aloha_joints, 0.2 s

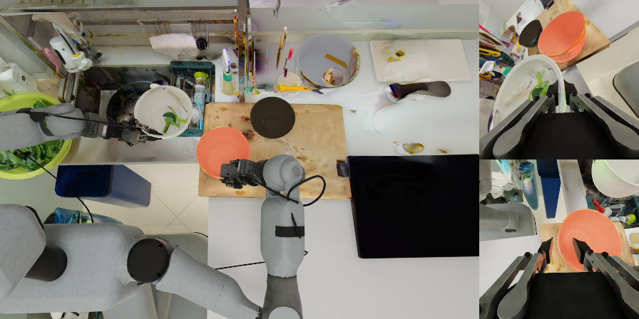R joints -152 26 129 113 38 -5 -86, 264 -375 172, 21 53 -82, 98 -15 15, 41. L joints 134 58 -103 -110 -58 21 26, 406 -151 172, 12 -69 -71, -87 27 -41, 10. Camera 39 -426 1109, 28 -1 -96, -2 -100 0
[2.343, 1.014, -1.801, -1.926, -1.018, 0.367, 0.449, 0.10, -2.647, 0.452, 2.245, 1.964, 0.659, -0.081, -1.505, 0.41]

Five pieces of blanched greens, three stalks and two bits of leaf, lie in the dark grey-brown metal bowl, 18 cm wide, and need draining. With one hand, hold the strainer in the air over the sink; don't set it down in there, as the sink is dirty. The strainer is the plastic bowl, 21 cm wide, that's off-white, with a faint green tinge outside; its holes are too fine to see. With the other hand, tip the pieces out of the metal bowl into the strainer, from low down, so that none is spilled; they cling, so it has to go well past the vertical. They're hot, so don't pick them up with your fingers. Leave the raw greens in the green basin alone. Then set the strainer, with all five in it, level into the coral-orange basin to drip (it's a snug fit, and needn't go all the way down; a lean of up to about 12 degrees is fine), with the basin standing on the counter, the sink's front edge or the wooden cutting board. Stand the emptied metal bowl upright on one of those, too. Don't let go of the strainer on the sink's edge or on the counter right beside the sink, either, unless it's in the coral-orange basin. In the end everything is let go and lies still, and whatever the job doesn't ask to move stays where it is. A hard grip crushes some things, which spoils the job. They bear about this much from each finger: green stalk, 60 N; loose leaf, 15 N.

[2.327, 1.075, -1.830, -1.903, -1.032, 0.360, 0.487, 0.00, -2.685, 0.472, 2.309, 1.908, 0.667, -0.108, -1.519, 0.42]
